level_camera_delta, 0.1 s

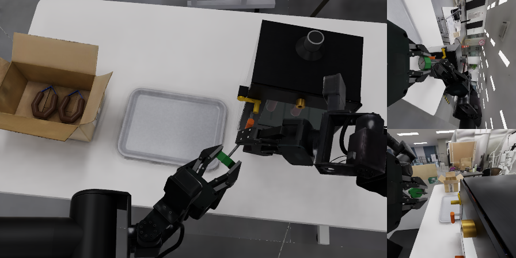R 102 662 239, -82 54 21, 51 84 -18, 25. L 62 682 208, 66 26 70, 73 1 -69, 39. Camera 894, 0 93 37, 100 0 0

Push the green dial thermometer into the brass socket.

R532483493502500500501 L500500500500500500493
